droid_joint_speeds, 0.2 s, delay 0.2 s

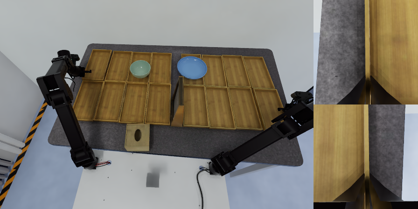R joints -61 141 119 -52 -26 -55, 328 -729 28, 49 0 -87, -2 -100 -1, 5. L joints 22 137 113 -39 11 20, 540 483 30, 47 -1 -88, -2 -100 0, 5. Camera -135 -31 834, 50 3 -86, 4 -100 -1

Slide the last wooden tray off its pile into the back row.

[0.00, 0.02, 0.02, -0.01, 0.01, 0.01, 1.00, 0.00, 0.01, -0.01, 0.01, 0.00, 0.01, 1.00]
